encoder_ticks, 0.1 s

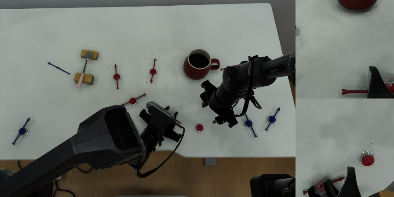R joints 20 119 -42 13 22 71, 238 -187 88, -6 8 -99, -88 -47 1, 51. L joints -66 158 -60 -31 -63 1, 261 -71 21, 71 -53 -47, -60 -80 0, 25. Camera -1 5 855, 35 0 -94, -2 -100 -1
2271,3403,1567,2195,2293,2860,51,1294,3846,1368,1692,1334,2056,25

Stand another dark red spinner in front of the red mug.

2271,3403,1567,2195,2293,2860,52,1294,3780,1410,1688,1406,2031,15
